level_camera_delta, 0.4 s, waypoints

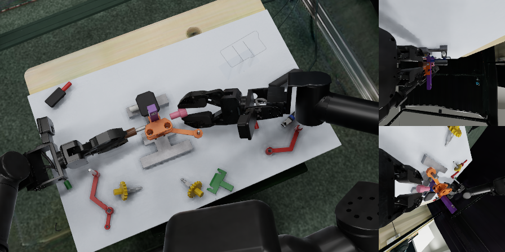R -6 970 322, -94 34 -1, -26 -71 65, 27. L -171 969 254, 92 2 40, 3 -100 0, 20. Camera 1046, 1 96 28, 100 -1 0

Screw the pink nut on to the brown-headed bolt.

R500500500500500500473 L506499502500500499480
